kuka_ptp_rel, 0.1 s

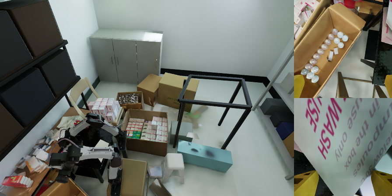R joints 18 120 89 -65 0 7, 353 -68 58, -9 -2 -100, 20 -98 0, 63. L joints 12 77 99 -85 7 11, 274 225 331, 47 -2 -88, 0 -100 2, 94. Camera -229 623 1300, -1 -74 -67, -100 1 0

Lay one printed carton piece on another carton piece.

R: PTP_REL {A1 0.28, A2 0.35, A3 -0.09, A4 0.11, A5 0.16, A6 0.10}
R: GRIP(56.7)
